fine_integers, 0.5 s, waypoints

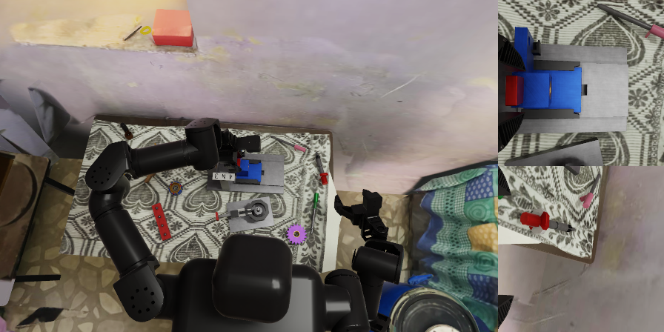R 367 -342 120, 77 20 -60, 25 -97 0, 94. L 446 67 138, 1 -26 -96, -100 -1 -1, 44. Camera 68 15 1243, 32 1 -95, 6 -100 1
36661,-34233,11991,-26956,-3515,-13396,9440,44613,6736,13762,20935,-20690,2879,4386

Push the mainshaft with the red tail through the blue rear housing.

36661,-34233,11991,-26956,-3515,-13396,9440,44622,6539,12845,20947,-20678,2822,0
